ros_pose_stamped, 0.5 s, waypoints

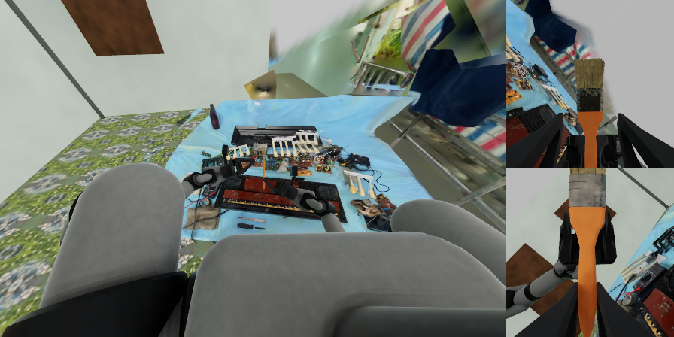R 443 -1 193, 38 88 28, 63 -3 -78, 16. L 504 56 242, 26 -94 23, -64 0 77, 51. Base. Camera 62 59 662, 69 -1 -72, -1 -100 0
right_pose: {position: {x: 0.4427, y: -0.0014, z: 0.1926}, orientation: {x: -0.598, y: -0.066, z: -0.394, w: 0.695}}
right_gripper: {position: 0.0158}
left_pose: {position: {x: 0.5042, y: 0.0564, z: 0.2419}, orientation: {x: 0.610, y: -0.122, z: 0.355, w: 0.698}}
left_gripper: {position: 0.0509}
base: {forward: 0.0000, left: 0.0000, turn_left: 0.000}

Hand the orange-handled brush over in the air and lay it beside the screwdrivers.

right_pose: {position: {x: 0.4447, y: 0.0026, z: 0.1952}, orientation: {x: -0.591, y: -0.068, z: -0.395, w: 0.700}}
right_gripper: {position: 0.0000}
left_pose: {position: {x: 0.5043, y: 0.0567, z: 0.2416}, orientation: {x: 0.610, y: -0.122, z: 0.355, w: 0.698}}
left_gripper: {position: 0.0523}
